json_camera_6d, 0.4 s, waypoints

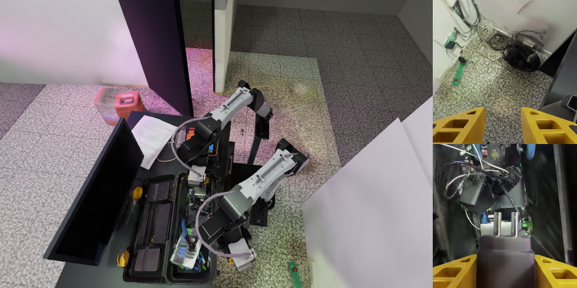R -73 148 866, -12 86 49, -99 -13 -1, 38. L 72 368 693, 23 91 34, -92 32 -22, 26. Camera 985, 0 -52 -86
{"right": {"position": [-0.073, 0.148, 0.866], "rotation": [-0.058, 0.490, -0.870, -0.992, -0.130, -0.006], "gripper": 0.038}, "left": {"position": [0.072, 0.368, 0.693], "rotation": [0.309, 0.262, -0.914, -0.922, 0.319, -0.220], "gripper": 0.026}}

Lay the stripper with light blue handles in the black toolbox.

{"right": {"position": [-0.071, 0.153, 0.876], "rotation": [-0.085, 0.513, -0.854, -0.989, -0.145, 0.011], "gripper": 0.000}, "left": {"position": [0.143, 0.404, 0.688], "rotation": [0.478, 0.166, -0.862, -0.788, 0.515, -0.338], "gripper": 0.026}}
